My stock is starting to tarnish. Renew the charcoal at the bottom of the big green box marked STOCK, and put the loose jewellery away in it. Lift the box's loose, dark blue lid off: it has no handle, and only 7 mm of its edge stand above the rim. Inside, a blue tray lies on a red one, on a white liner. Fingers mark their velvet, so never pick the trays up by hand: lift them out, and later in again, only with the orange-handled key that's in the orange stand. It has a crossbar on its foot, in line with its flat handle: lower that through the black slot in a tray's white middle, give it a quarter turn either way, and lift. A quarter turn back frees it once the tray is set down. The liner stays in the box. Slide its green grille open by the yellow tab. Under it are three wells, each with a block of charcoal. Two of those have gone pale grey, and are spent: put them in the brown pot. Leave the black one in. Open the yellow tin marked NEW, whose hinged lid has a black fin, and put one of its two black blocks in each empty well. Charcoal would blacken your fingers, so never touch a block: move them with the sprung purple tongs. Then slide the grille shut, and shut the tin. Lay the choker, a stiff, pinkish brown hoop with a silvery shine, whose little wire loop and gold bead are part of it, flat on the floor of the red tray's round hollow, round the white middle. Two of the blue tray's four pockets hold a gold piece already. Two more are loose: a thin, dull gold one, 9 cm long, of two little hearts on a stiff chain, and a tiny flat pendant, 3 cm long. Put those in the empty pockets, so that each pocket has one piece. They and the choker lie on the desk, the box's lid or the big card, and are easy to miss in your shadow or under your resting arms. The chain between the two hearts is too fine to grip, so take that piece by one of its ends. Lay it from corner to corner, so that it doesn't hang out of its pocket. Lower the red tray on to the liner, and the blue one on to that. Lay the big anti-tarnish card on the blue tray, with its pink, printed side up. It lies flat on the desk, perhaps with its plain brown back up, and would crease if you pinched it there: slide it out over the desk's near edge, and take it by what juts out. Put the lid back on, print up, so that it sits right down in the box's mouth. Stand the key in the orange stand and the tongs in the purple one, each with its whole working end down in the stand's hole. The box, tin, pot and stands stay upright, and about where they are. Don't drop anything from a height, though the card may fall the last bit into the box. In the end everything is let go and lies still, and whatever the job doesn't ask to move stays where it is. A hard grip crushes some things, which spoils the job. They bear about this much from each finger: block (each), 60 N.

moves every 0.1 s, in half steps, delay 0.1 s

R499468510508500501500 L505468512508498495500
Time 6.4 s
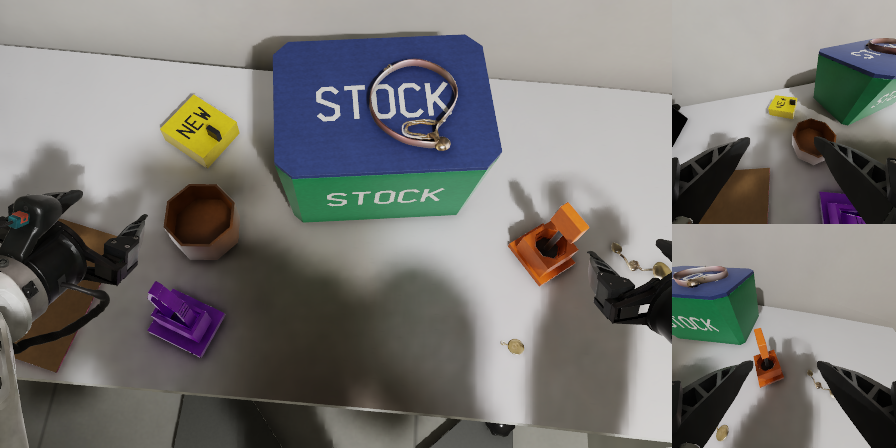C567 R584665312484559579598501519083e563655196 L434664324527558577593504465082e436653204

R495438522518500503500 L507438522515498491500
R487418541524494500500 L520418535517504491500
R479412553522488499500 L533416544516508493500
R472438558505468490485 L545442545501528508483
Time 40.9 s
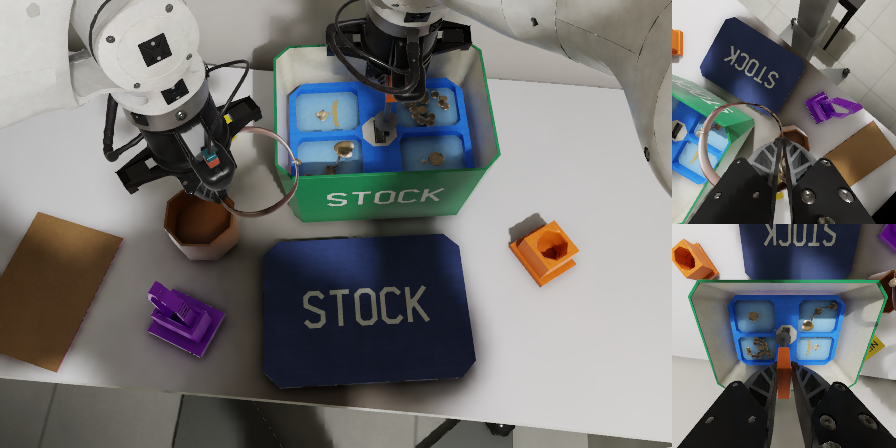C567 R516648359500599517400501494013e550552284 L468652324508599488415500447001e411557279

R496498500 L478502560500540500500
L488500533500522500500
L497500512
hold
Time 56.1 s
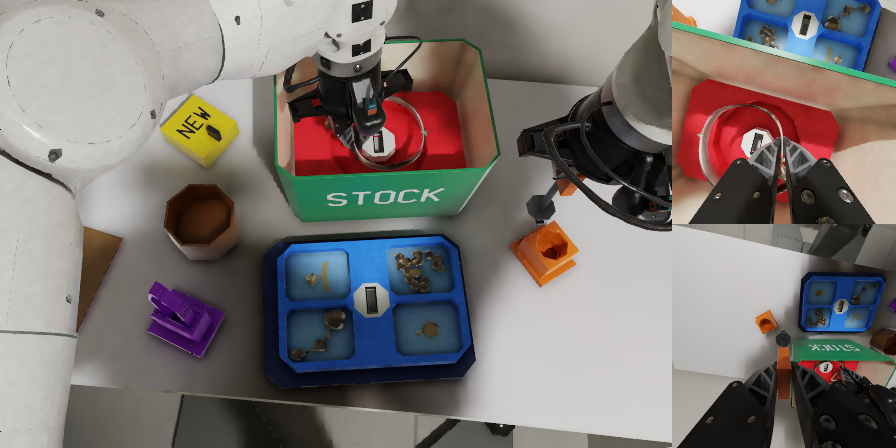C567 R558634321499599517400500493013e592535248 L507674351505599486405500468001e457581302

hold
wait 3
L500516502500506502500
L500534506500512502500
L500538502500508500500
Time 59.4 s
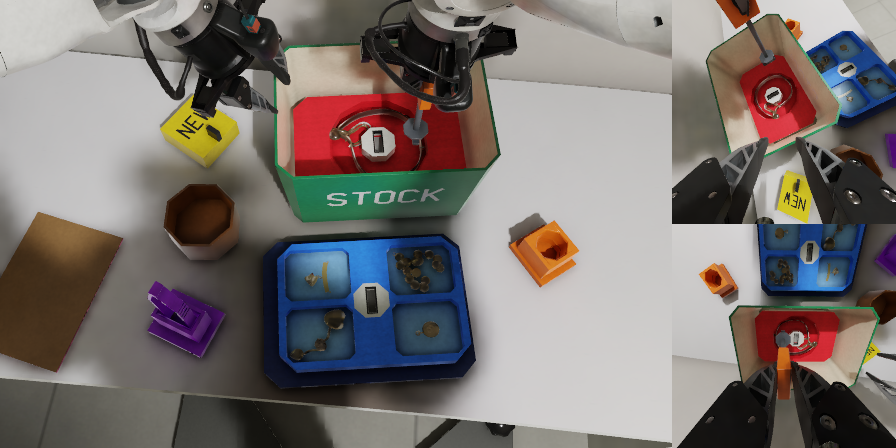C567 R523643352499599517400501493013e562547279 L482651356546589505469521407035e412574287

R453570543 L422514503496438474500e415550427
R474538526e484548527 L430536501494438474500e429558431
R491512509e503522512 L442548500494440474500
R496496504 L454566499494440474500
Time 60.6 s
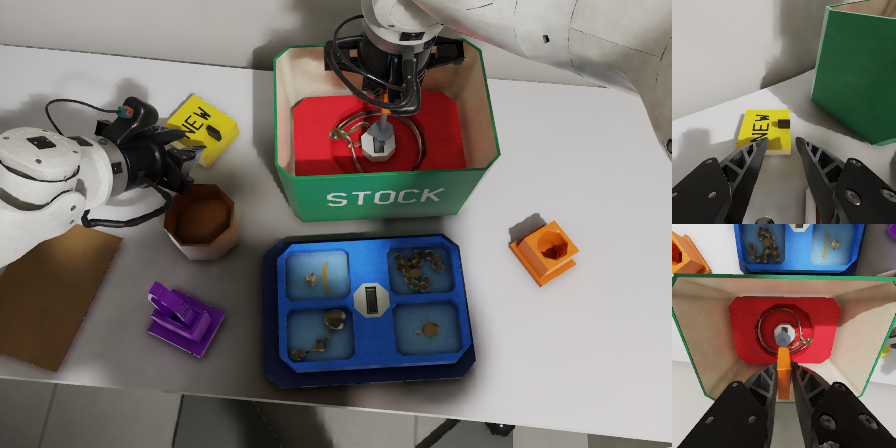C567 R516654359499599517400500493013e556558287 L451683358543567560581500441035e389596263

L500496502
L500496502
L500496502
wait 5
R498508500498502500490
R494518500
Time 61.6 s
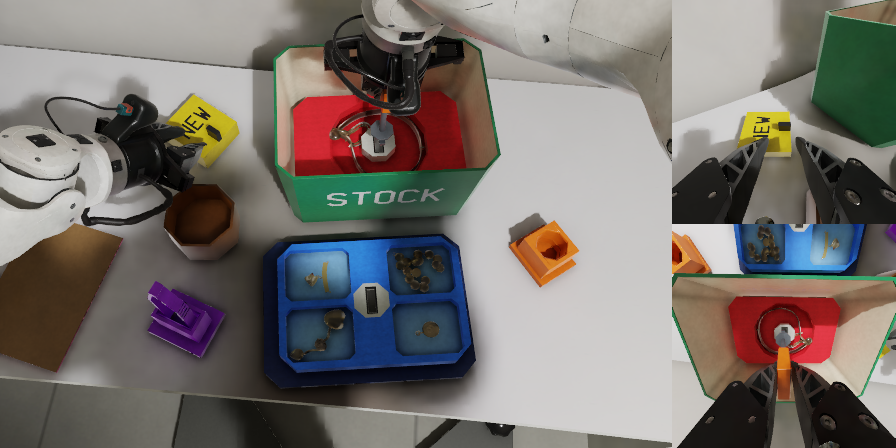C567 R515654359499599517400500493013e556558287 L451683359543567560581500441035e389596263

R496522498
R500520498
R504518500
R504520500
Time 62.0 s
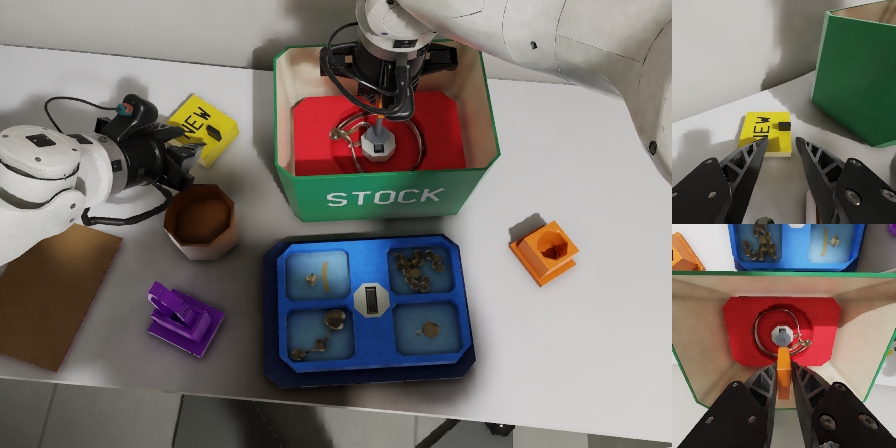C567 R514657359499599516400500494013e555560288 L451682359543567560581500441035e389596263

R502520500
R502520500
R502514500
R502506500
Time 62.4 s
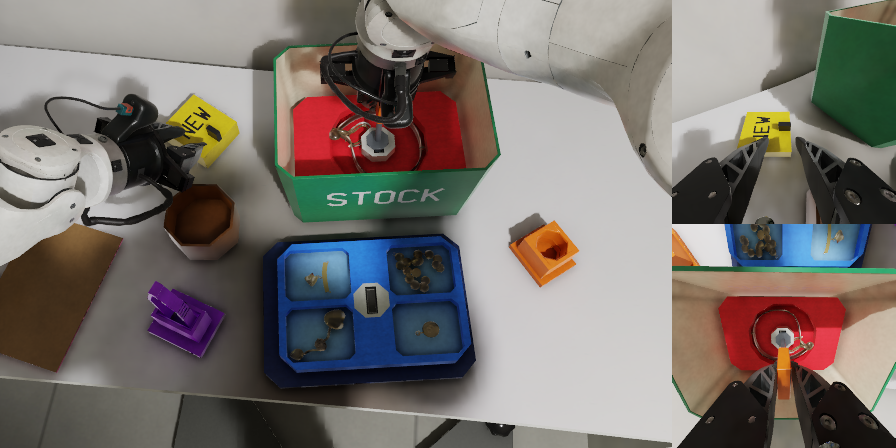C567 R514661359499599516400500494013e555562289 L451682359543567560581500441035e389596263

hold
R502504500
R502504500
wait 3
R502502498500520500490
R504502498500540500490
R504502496498552498490
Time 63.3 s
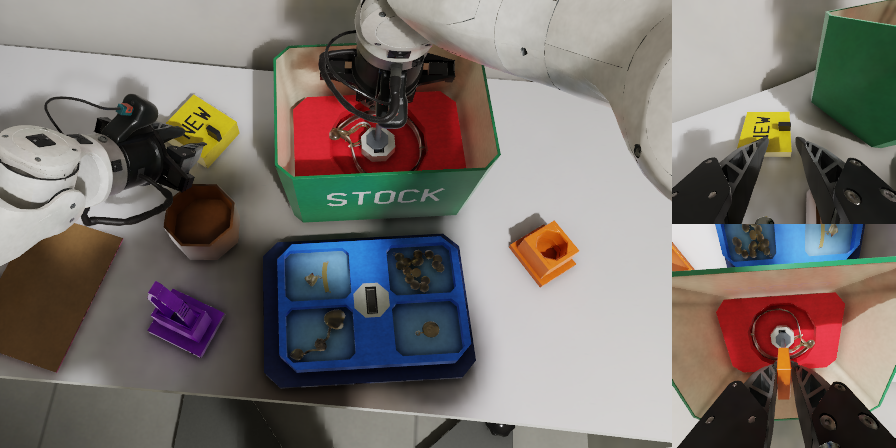C567 R515661359500599517400499505013e554562289 L451682359543567560581500441035e389596263

R504502496498560498490
R502502498500564500490
R502502496500564500490e499526510
R500502496498562500490e499530510
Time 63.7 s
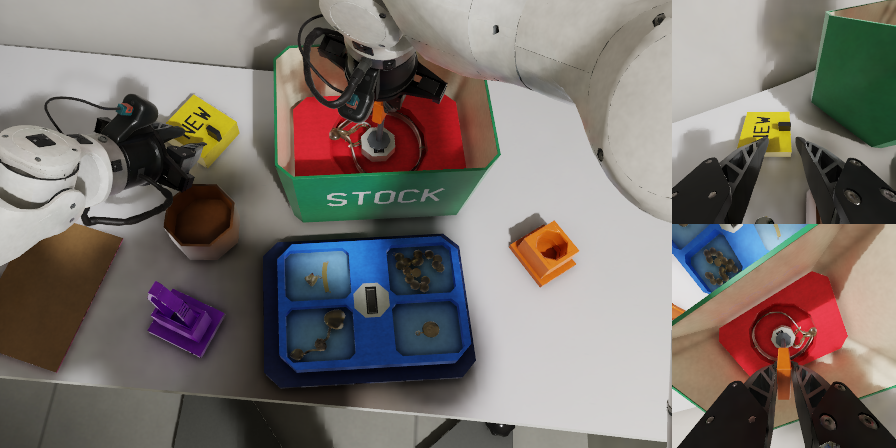C567 R516661359509599515413500549013e550564290 L451682359543567560581500441035e389596263

R496502494498564502490
R498502496500564502490
R498500496500564502490
R500500496498564500490
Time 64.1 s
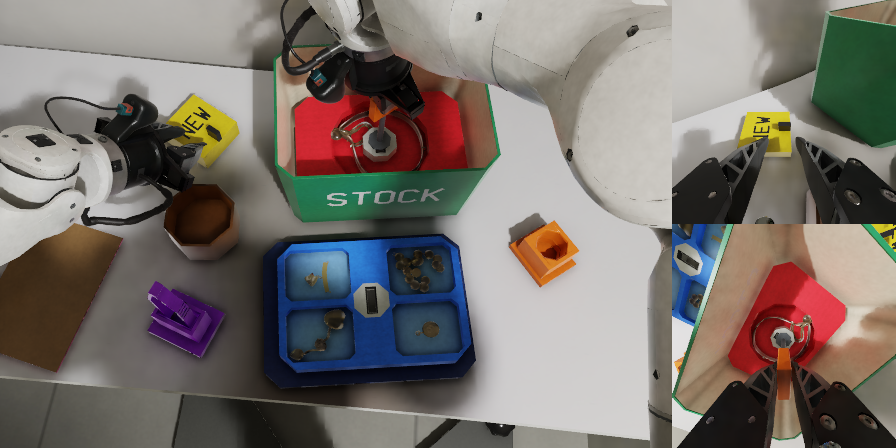C567 R516661358514599509446500584013e548569291 L451682359543567560581500441035e389596263

R498500498498564500490
R498500500500556502490e488532507
R500500500500546502490e494526504
R496502498500524502490
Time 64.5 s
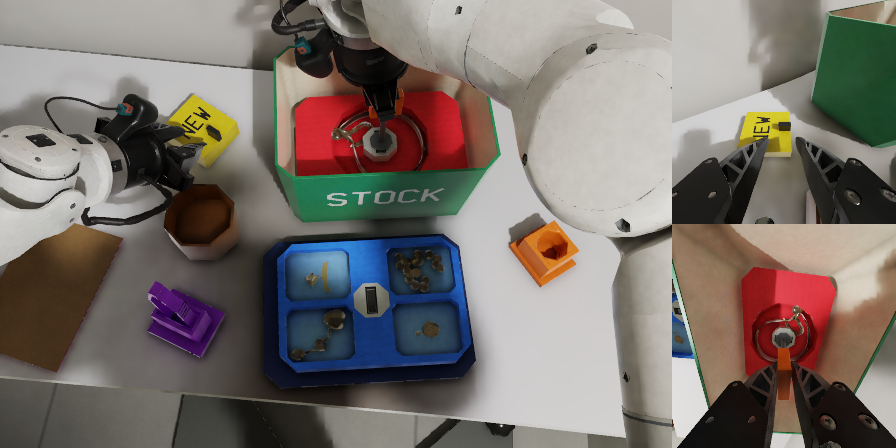C567 R517661358517599502488500599013e544575292 L451682359543567560581500441035e389596263

R496500500
hold
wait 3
R498484498
R500468498
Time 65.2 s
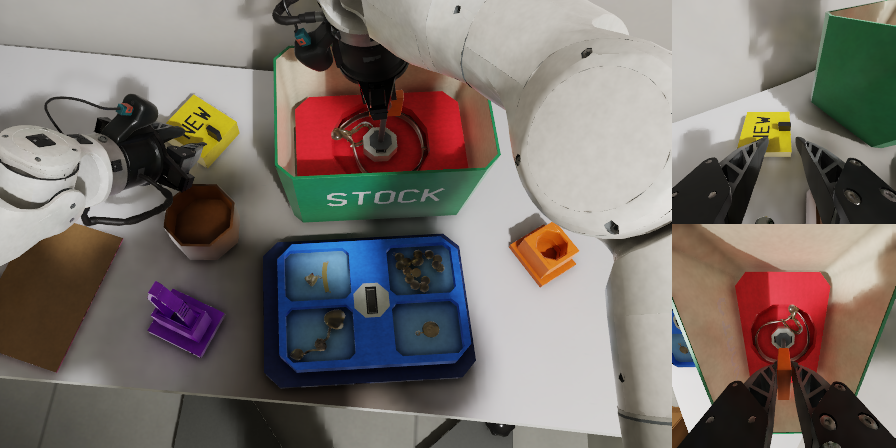C567 R517661358517599501494500600013e544575292 L451682359543567560581500441035e389596263

R502448502
R502436504
R500414504
R500398504
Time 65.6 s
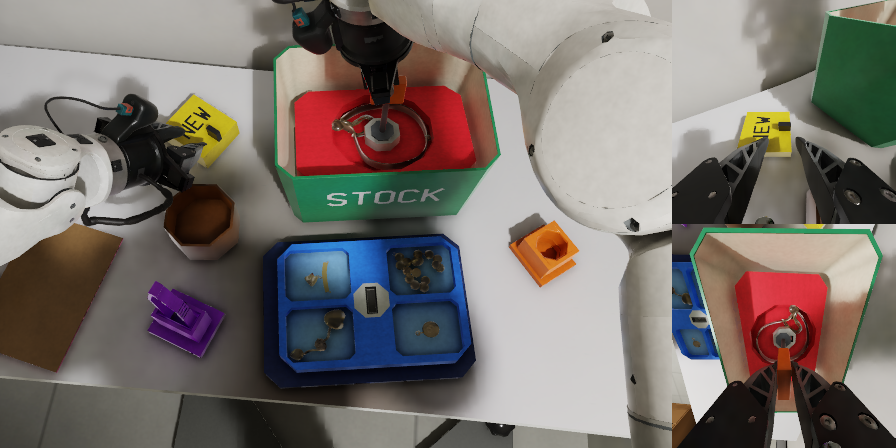C567 R517651357517599500494501600013e544570291 L451682359543567560581500441035e389596263

R507388508
R511390507
R547416507502504502490
R581440507504508502490
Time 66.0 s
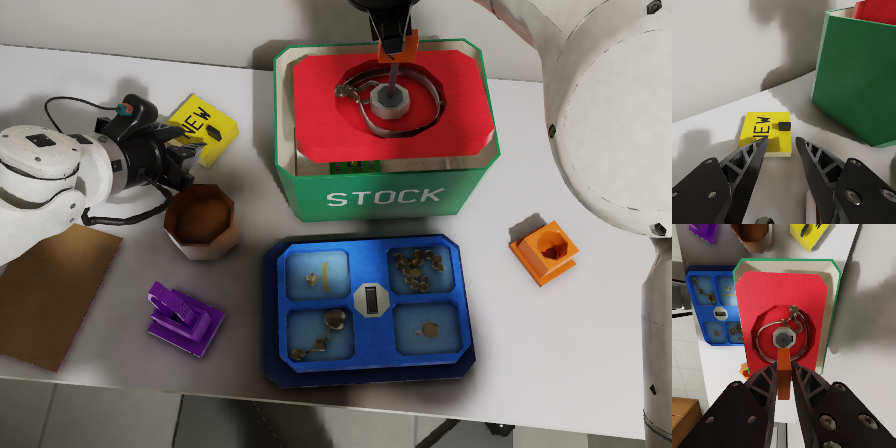C567 R519631357516599499494501600013e545562288 L451682359543567560581500441035e389596263

R608470503502510500490
R612486503502508500490
R614496500500508500490
R612494503500508498490
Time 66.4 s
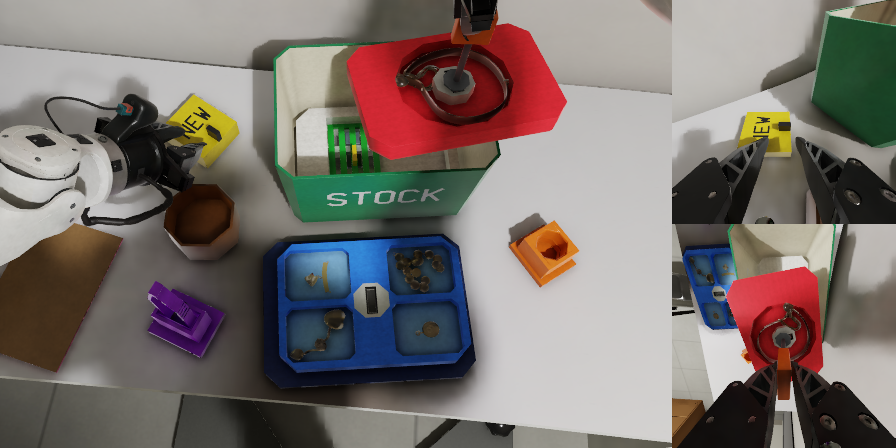C567 R543626357515599499501501600013e560556286 L451682359543567560581500441035e389596263

R612496503500508498490
R612496503502508500490
R615494504502508500490
R615494504502508500490
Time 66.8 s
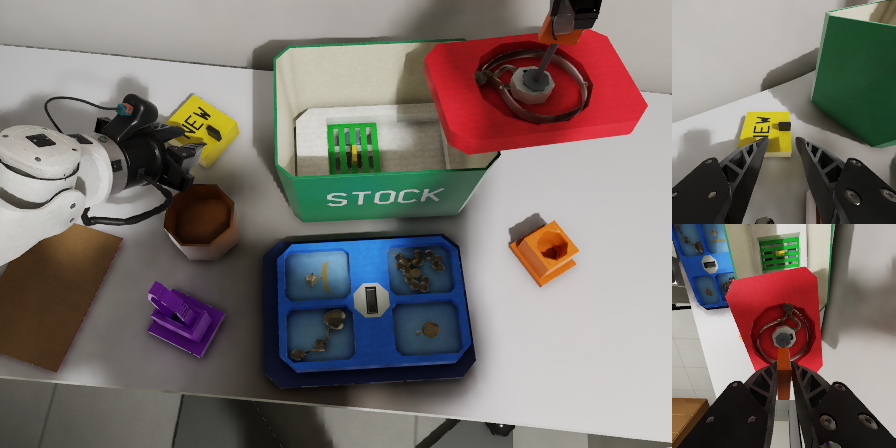C567 R563626358515599498505501600013e571556283 L451682359543567560581500441035e389596263

R611512505502510500490
R608532503500512500490e530520500
R578570501500512500490e520532507
R556596502500512498490
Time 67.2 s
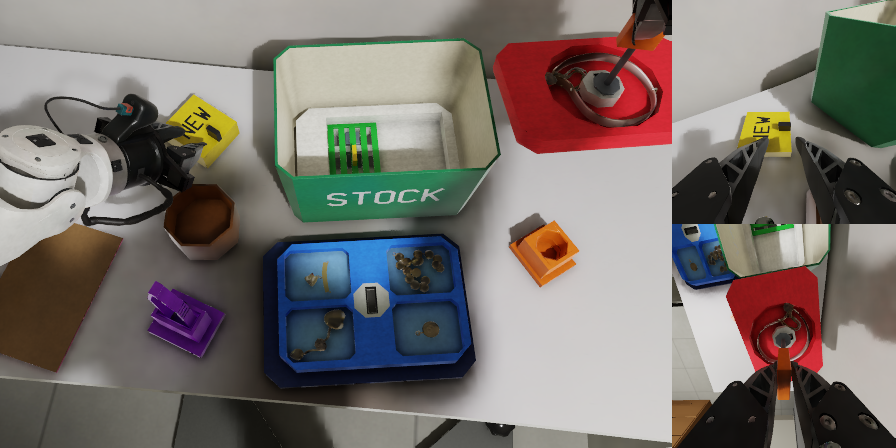C567 R584631359515599498512500599013e578559283 L451682359543567560581500441035e389596263

R524616496498510500490
R506620500498510500490
R498606496498508500490
R496592498500506500490
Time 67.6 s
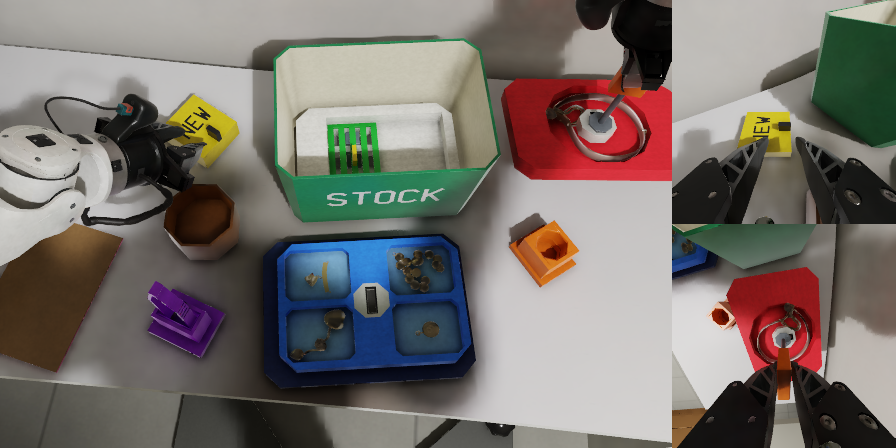C567 R589654359515599497519500598013e580569286 L451682359543567560581500441035e389596263

R498546500
R500512500
R500494506
R498494504
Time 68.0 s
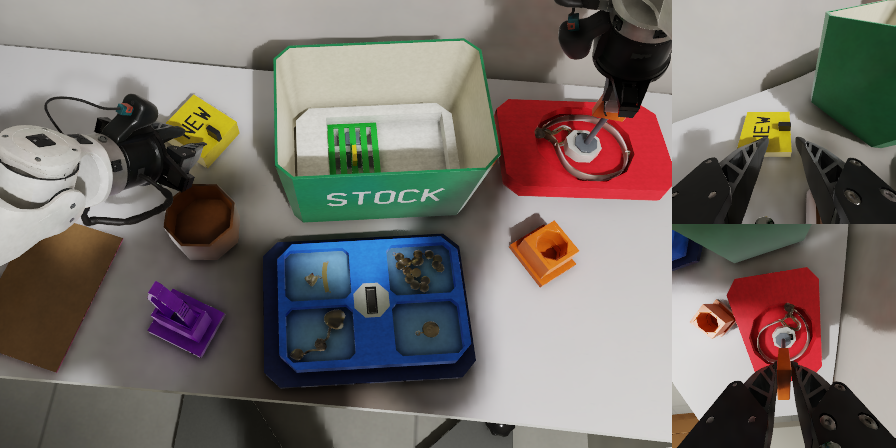C567 R589663359515599496520500598013e580574287 L451682359543567560581500441035e389596263

R498496502
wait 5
R500510500500510500490
R500522500500522498490
R500530498498524498490
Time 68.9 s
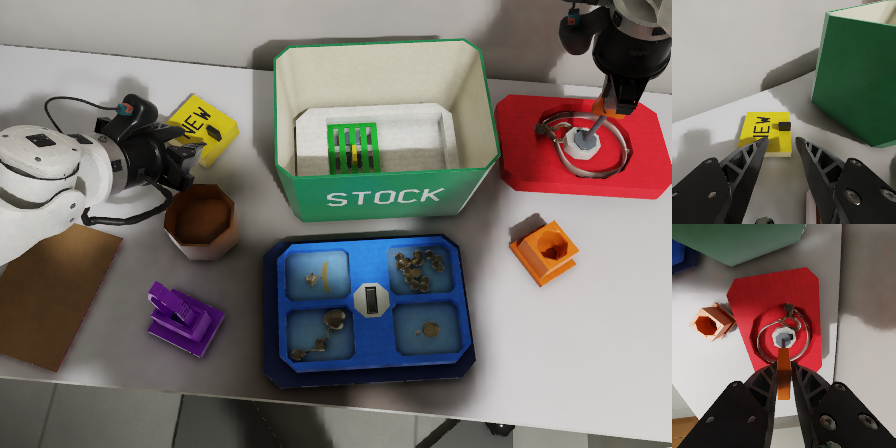C567 R588664359515599496526500597013e579575288 L451682359543567560581500441035e389596263

R500532498498522500490
R502528500500512500490
R502526498
R500524498
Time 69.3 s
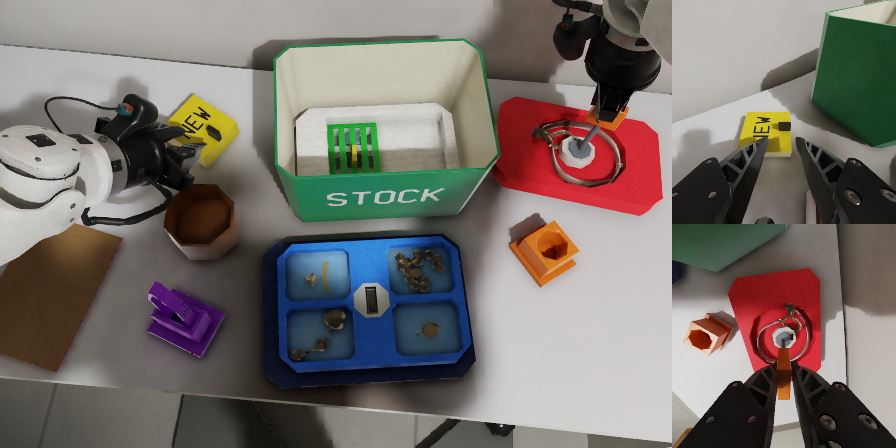C567 R588669359515599494537500593013e578580289 L451682359543567560581500441035e389596263

R500524498
R500514500
R500506500
hold
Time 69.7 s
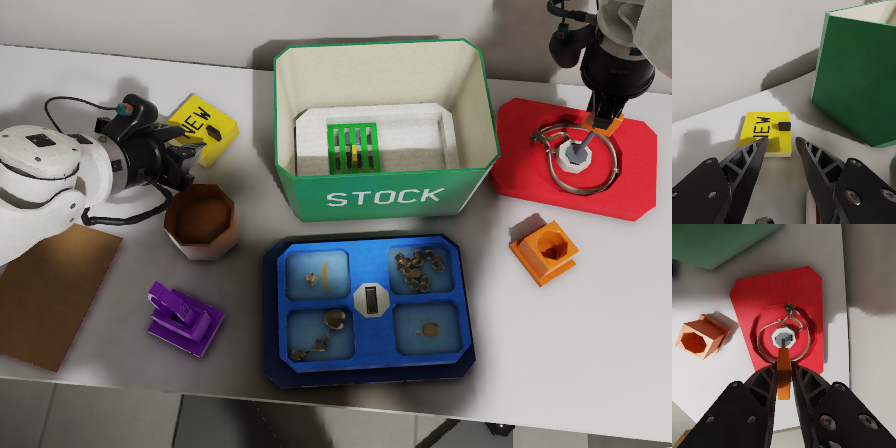C567 R589672359515599494538500593013e577582290 L451682359543567560581500441035e389596263

R500504498
R500504498
R500504498
hold
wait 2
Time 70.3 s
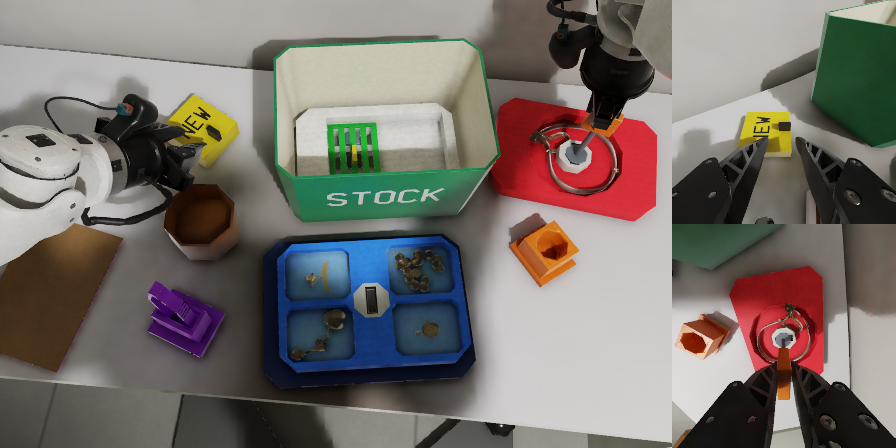C567 R589672359515599494537500593013e577582290 L451682359543567560581500441035e390597264

hold
L511508513
L524516524
L524524530500498500500
L518528529
L516528525
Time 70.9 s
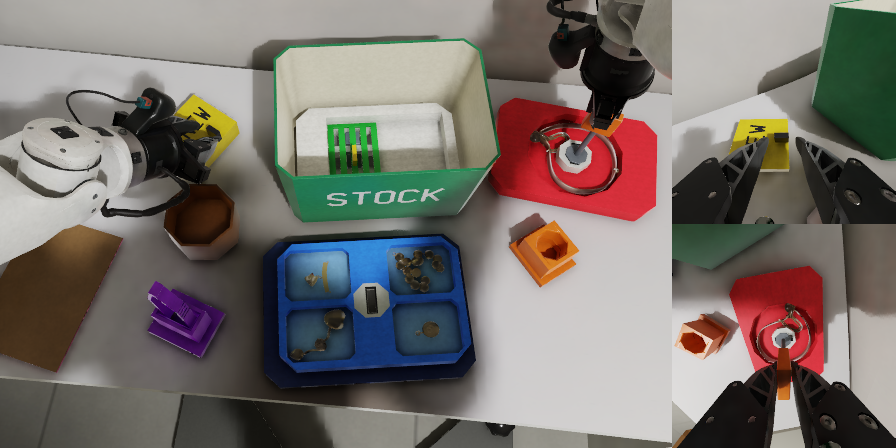C567 R589672359515599494537500593013e577582290 L456686363543567561581500441035e393598269

L512526523
L503514514500498500479
L498506504500498500479
L498502502500498500488
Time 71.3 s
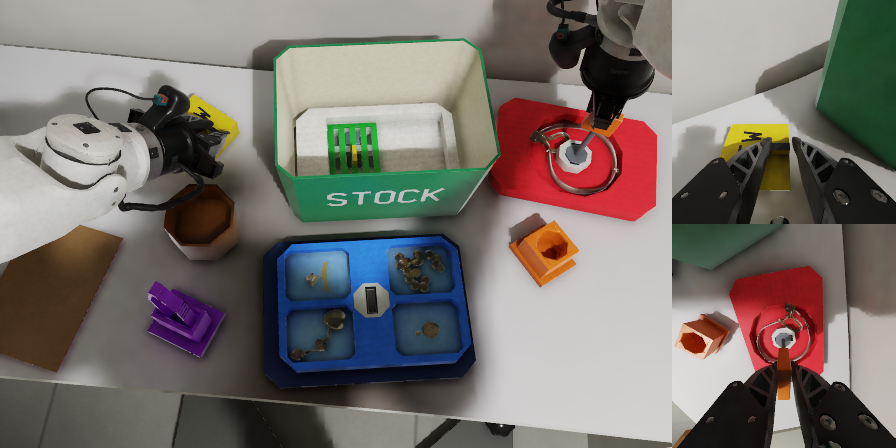C567 R589672359515599494537500593013e577582290 L458689367543567561581501442020e396600273

L498502500498500500495
L500502500498500500495
L500502500500500500495
L498494502491500489505
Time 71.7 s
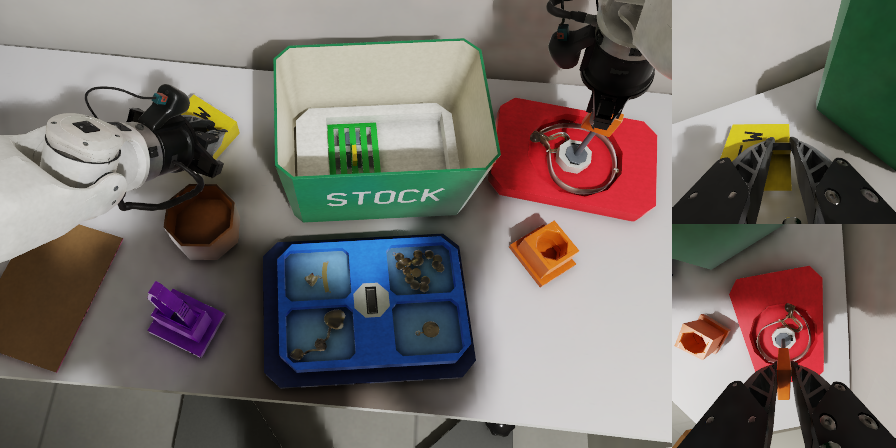C567 R589672359515599494537500593013e577582290 L458689367543567561582500442020e396600273

L496484502482500475500
L488472507476500464500
L485466509469500456500
L479466513467498456500
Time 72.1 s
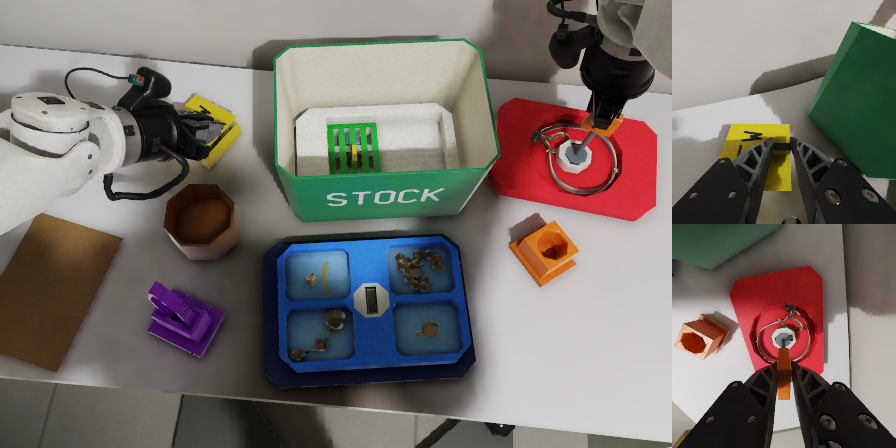C567 R589672359515599494537500593013e577582290 L458685367558564550578474444020e396601274

L475470516467498456500e519524519
L473472520469498454500e532536528
L469474522469496454500
L469482520474498464500
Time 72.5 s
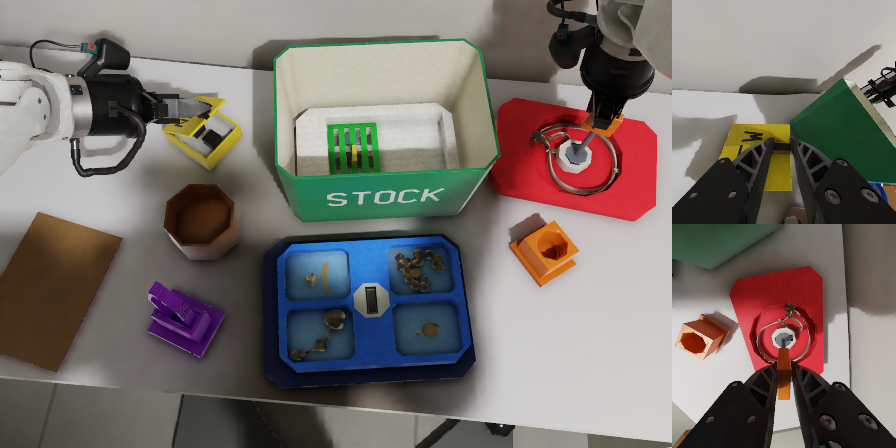C567 R589672359515599494537500593013e577582290 L455678369579551535562435455020e402605278

L471488520478498473500
L479494513489496487514
L485500509500496498513
L494502500500498500508
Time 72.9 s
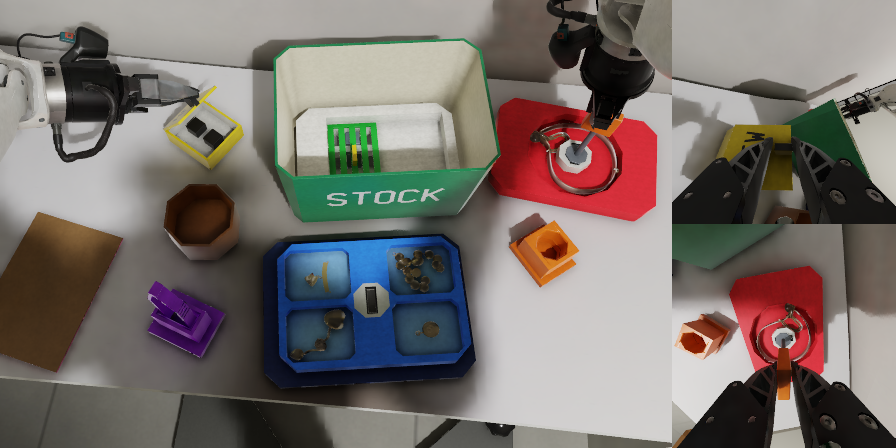C567 R589672359515599494537500593013e577582290 L451676372586541530550421464027e411611285

hold
hold
hold
L484490493
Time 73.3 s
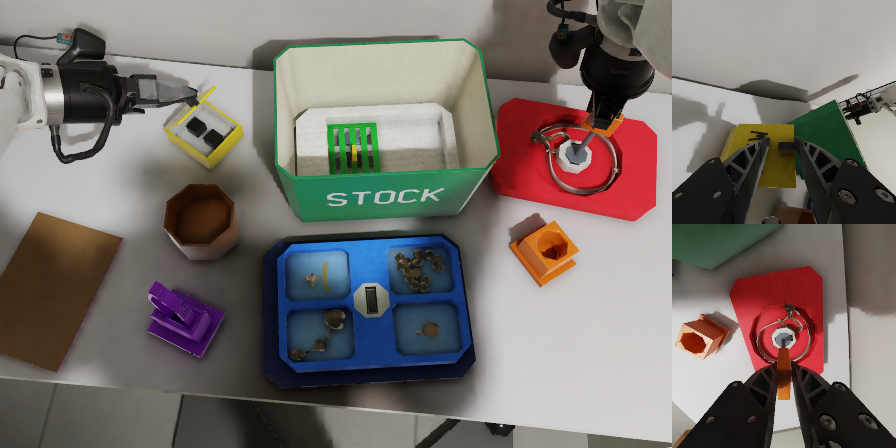C567 R589672359515599494537500593013e577582290 L451676372586541530550421465031e410611285

L469484484
L473486486509502515500
L493492486516504531500
L515488487525506544500
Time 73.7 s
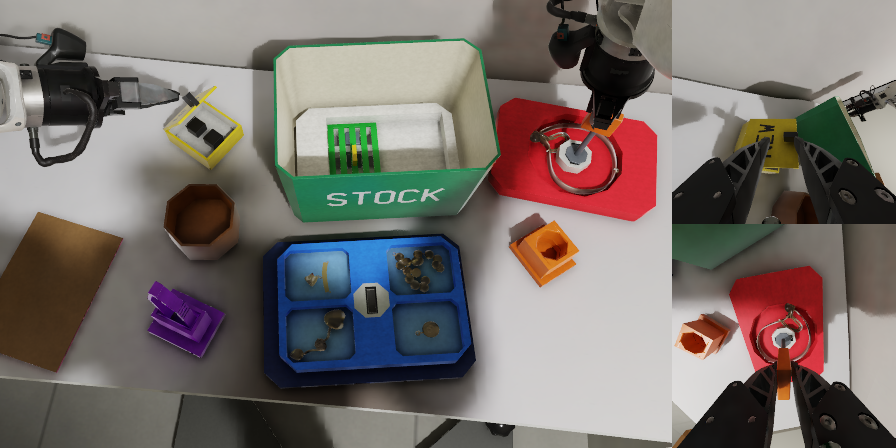C567 R589672359515599494537500593013e577582290 L445674370582547533557427462031e404606280

L523492484530508554500
L529488484532510556500e456474447
L527490482532510556500e469486456
L527492484534508556500
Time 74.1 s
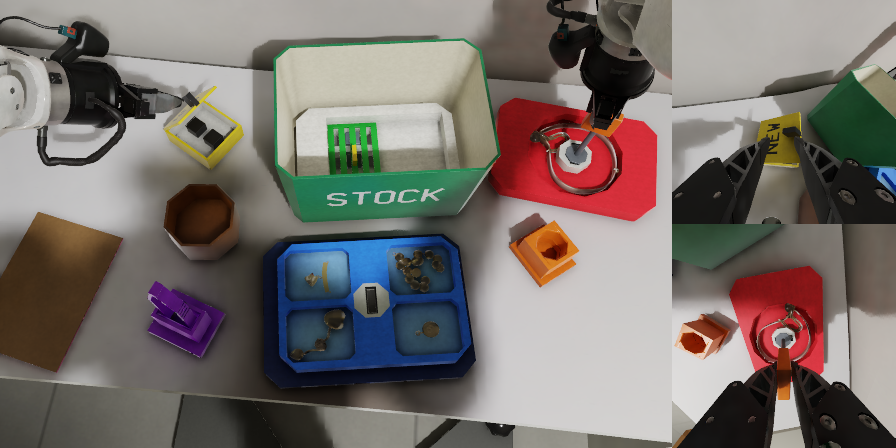C567 R589672359515599494537500593013e577582290 L445674369558569543579467448031e393598270

L525494484536506556500
L523498482536504554500
L519502483538504554500
L521504483538504554500
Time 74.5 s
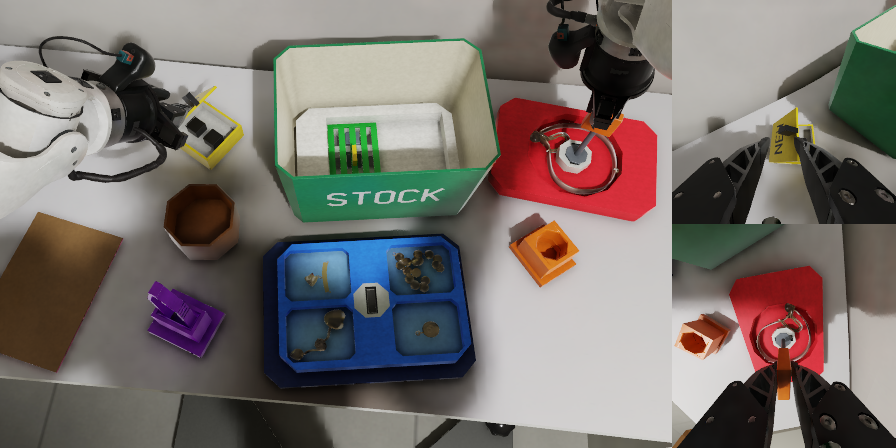C567 R589672359515599494537500593013e577582290 L447673367527573563581518445031e391597266

L521508481536502554500
L519508485527502542500e515534517
L515508487520504531500e515534513
L506504494511502515500
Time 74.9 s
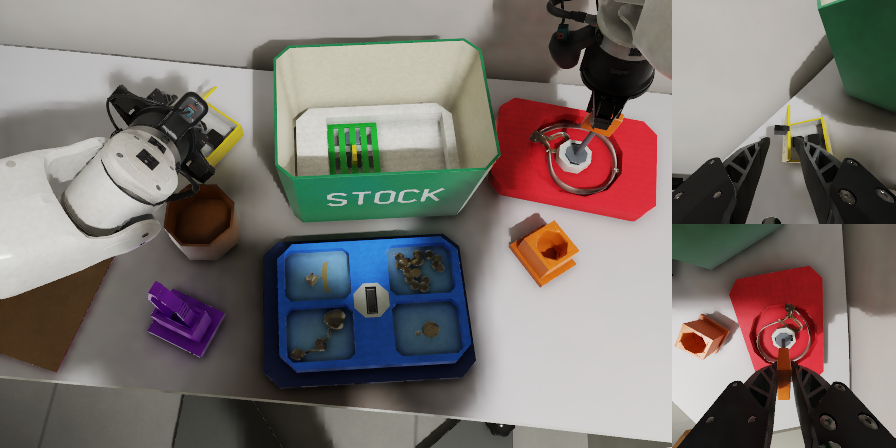C567 R589672359515599494537500593013e577582290 L450673365503561579567558453031e393601269

L506504494
hold
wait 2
L498508502
L498516506500502502500
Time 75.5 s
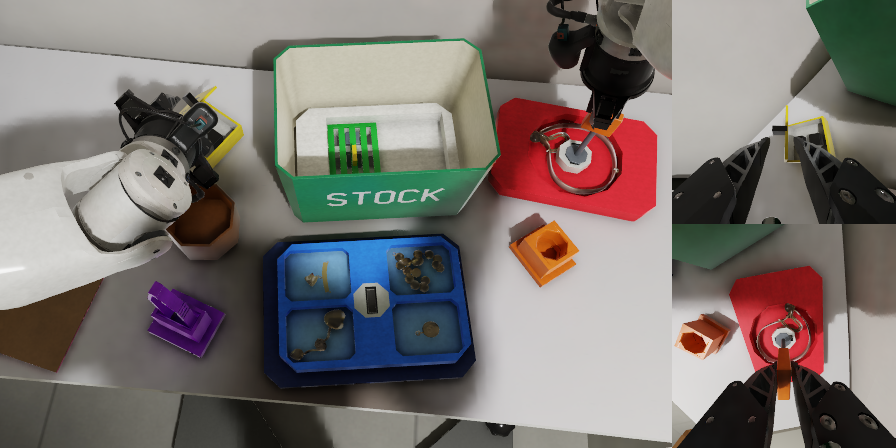C567 R589672359515599494537500593013e577582290 L450674365502558581564561454031e394603270

L497522508
L495522508500502502500
L496514504500502500468
L498504502500502500468
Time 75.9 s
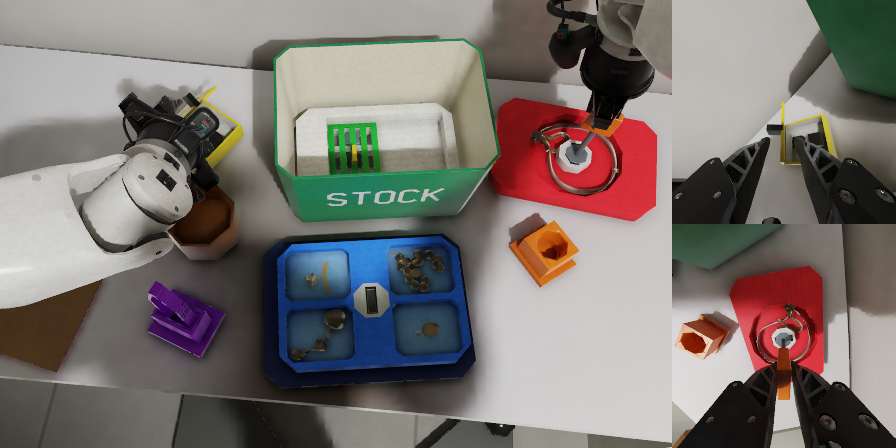C567 R589672359515599494537500593013e577582290 L450677366502558581563562454024e395604271

L498500500500500500483
hold
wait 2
L492498505493500490497
L487494509485500481498
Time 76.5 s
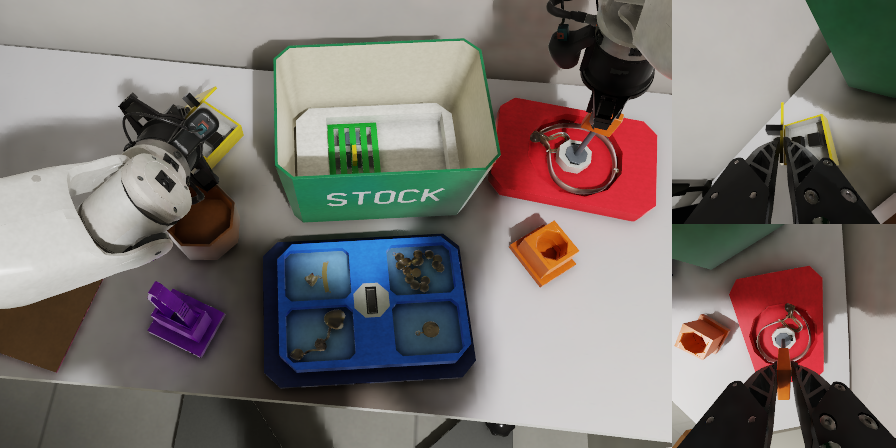C567 R589672359515599494537500593013e577582290 L450677366504559581564561453003e394603270

L479490513476500470498
L475488518471498460497
L471490520469498458497
L469494520467500460497
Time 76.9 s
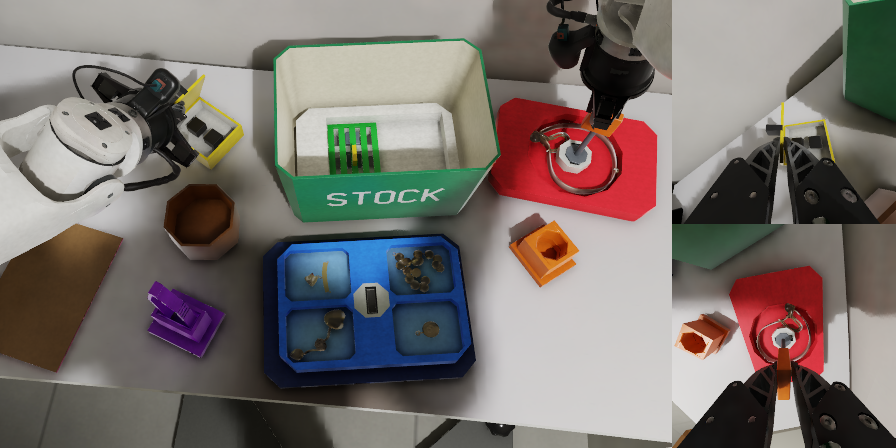C567 R589672359515599494537500593013e577582290 L446674370523571567577529443003e392599267

L467498520467500460497
L465500522469498460497
L469502520476498468497e513516519
L473504516480498475497e515518519
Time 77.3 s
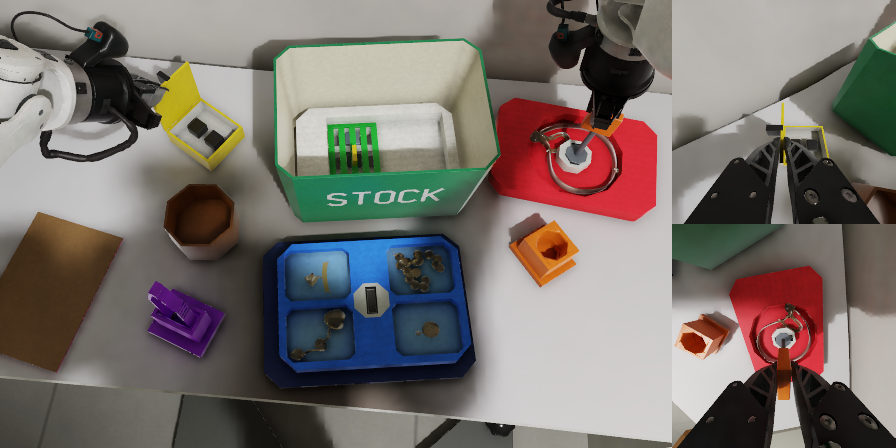C567 R589672359515599494537500593013e577582290 L441674373543574552580496440003e392598268

L483504509491498489517
L490502507498498498517
L500502502500500500512
hold
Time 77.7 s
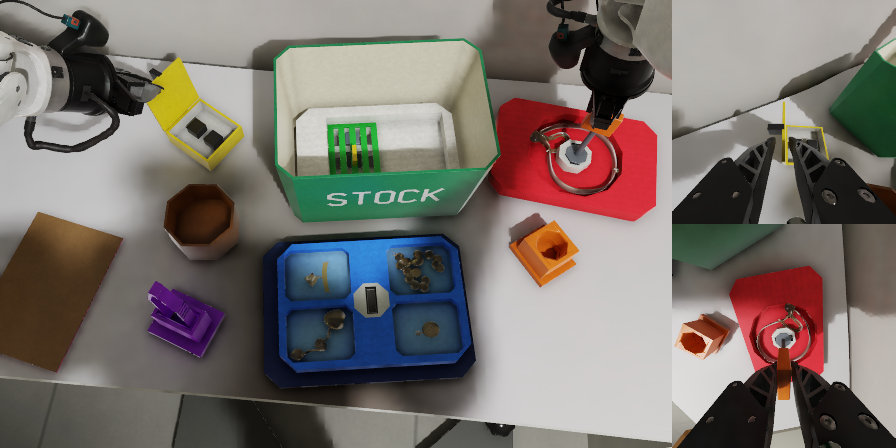C567 R589672359515599494537500593013e577582290 L438674374548574547579486441018e394600270

hold
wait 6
L492482495
L483464489
L499452486500504502500
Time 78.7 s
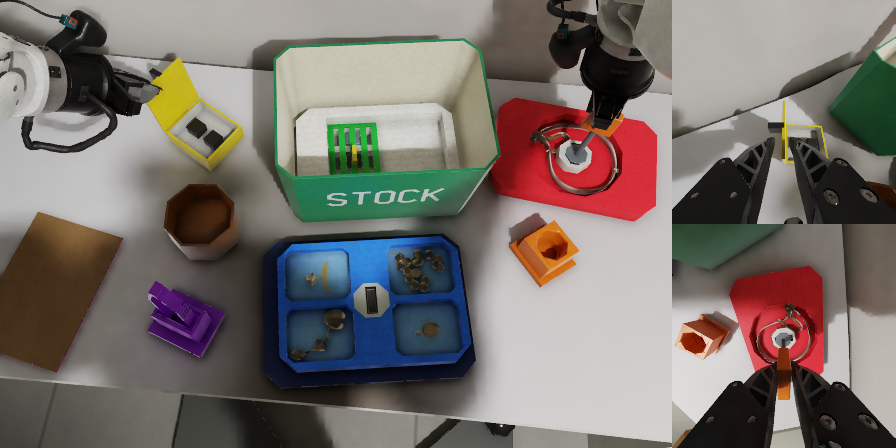C567 R589672359515599494537500593013e577582290 L437673374548574547580486441019e393599270

L523452482498510506500
L571454477497522512495
L603458477497530516495
L623460474497536516493
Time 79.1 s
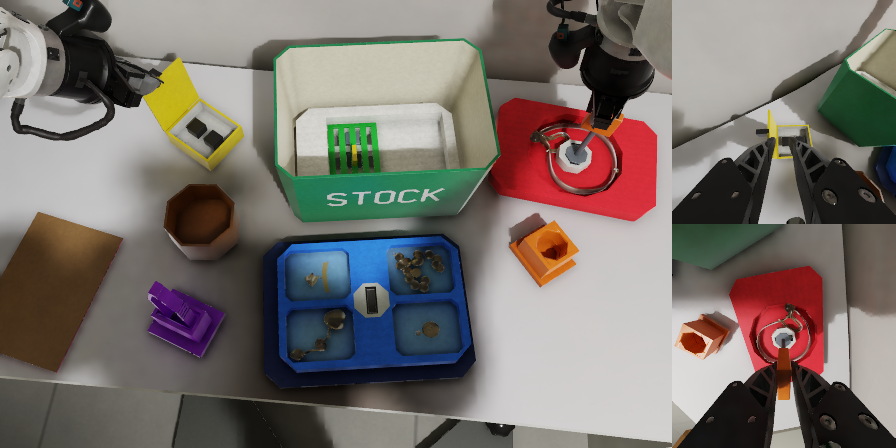C567 R589672359515599494537500593013e577582290 L445664370547578541574491433016e393596270

L616462472495534518495
L615462474495534520495e544490555
L615462474495534520500e552484559
L615474474495534518500
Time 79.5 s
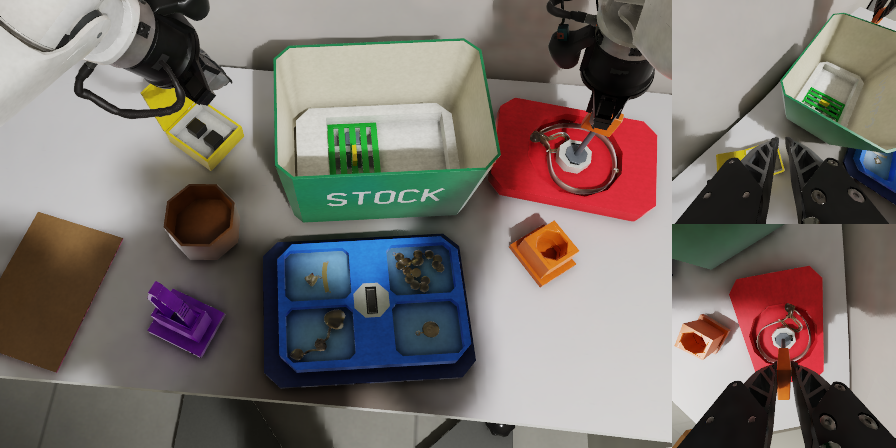C567 R589672359515599494537500593013e577582290 L469656364543586527556498417008e402593281

L613488477495538522500
L595528480494538524493
L581556485493536522493
L557586486493532522500
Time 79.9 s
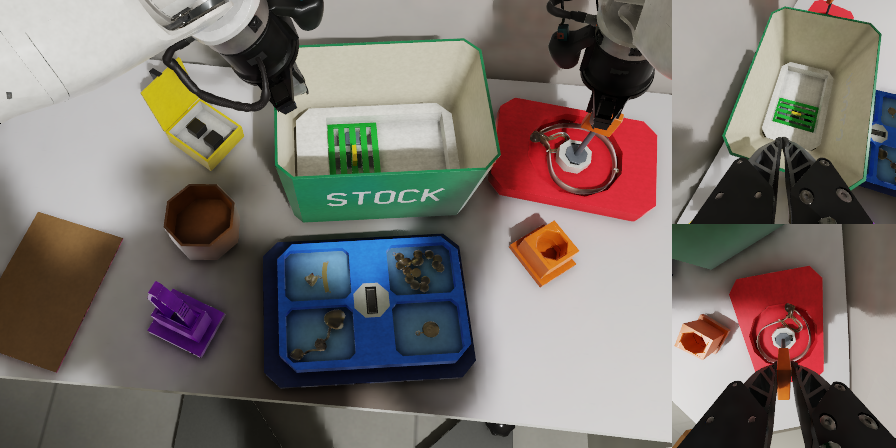C567 R589672359515599494537500593013e577582290 L493658359534593512530501405000e418588293

L546594491495530520500
L530590492495524518500
L524574494495518514500
L510538499497508508500
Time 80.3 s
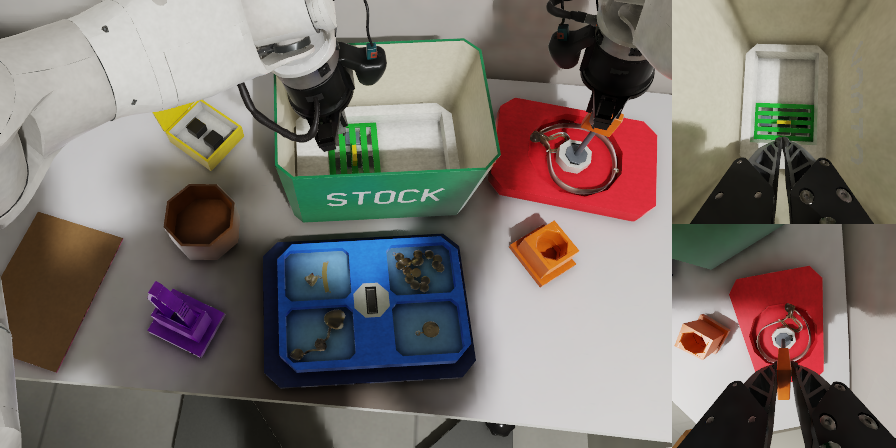C567 R589672359515599494537500593013e577582290 L503676357523597503508501400000e434591300

L498512502
L494500504
hold
hold
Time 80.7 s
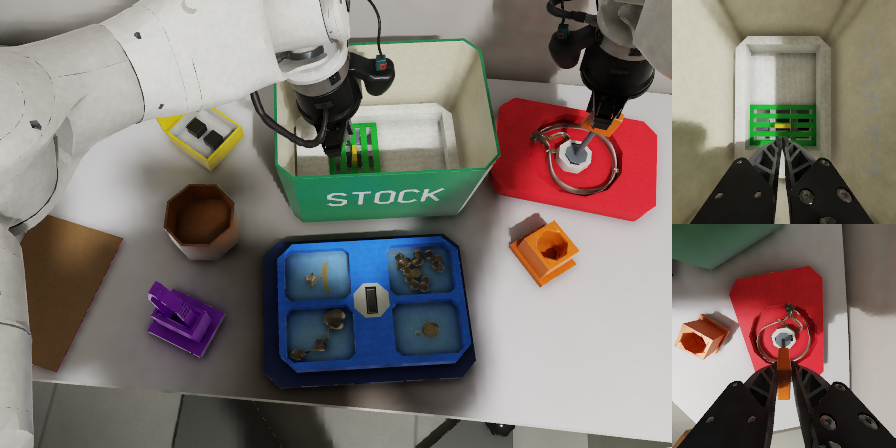C567 R589672359515599494537500593013e577582290 L504679357520598501506500400000e439593301

hold
L498522500
L500542502
L500556500
L502554502
L520534503
